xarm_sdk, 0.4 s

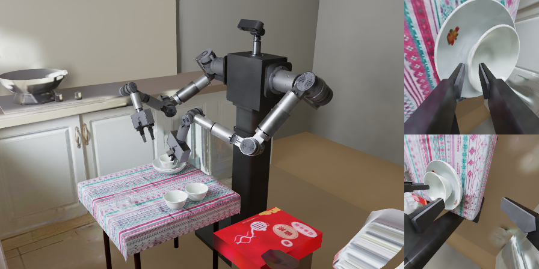R 478 -319 132, -8 42 -90, 15 -89 -43, 79. L 445 -102 70, 1 -46 -89, 0 -89 46, 19. Camera 1328 1484 878, -52 -78 -34, -83 56 0
right.set_servo_cartesian([477.8, -318.8, 132.3, -154.8, 0.6, 9.5])
right.set_gripper_position(843)
left.set_servo_cartesian([444.9, -101.7, 69.6, 152.3, -0.4, 0.0])
left.set_gripper_position(199)

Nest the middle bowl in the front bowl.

right.set_servo_cartesian([476.9, -316.6, 130.7, -154.6, 0.7, 9.7])
right.set_gripper_position(849)
left.set_servo_cartesian([444.2, -96.4, 78.7, 152.3, -0.4, 0.0])
left.set_gripper_position(279)
